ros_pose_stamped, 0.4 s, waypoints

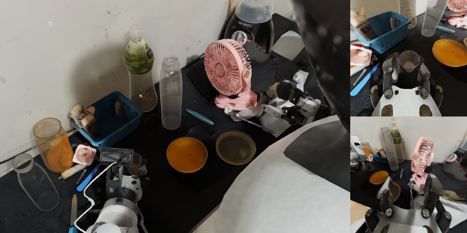R 288 -334 144, 97 26 -1, 26 -97 0, 85. L 435 21 31, 68 -69 -26, -71 -70 0, 44. Camera 32 237 717, 49 -44 -75, -67 -74 0
right_pose: {position: {x: 0.2876, y: -0.3344, z: 0.1443}, orientation: {x: -0.704, y: -0.093, z: -0.698, w: 0.092}}
right_gripper: {position: 0.0851}
left_pose: {position: {x: 0.4352, y: 0.0213, z: 0.0310}, orientation: {x: 0.732, y: -0.308, z: 0.561, w: 0.233}}
left_gripper: {position: 0.0439}

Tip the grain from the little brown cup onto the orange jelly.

right_pose: {position: {x: 0.2878, y: -0.3344, z: 0.1445}, orientation: {x: -0.704, y: -0.094, z: -0.698, w: 0.093}}
right_gripper: {position: 0.0859}
left_pose: {position: {x: 0.4341, y: 0.0202, z: 0.0446}, orientation: {x: 0.732, y: -0.319, z: 0.557, w: 0.229}}
left_gripper: {position: 0.0420}
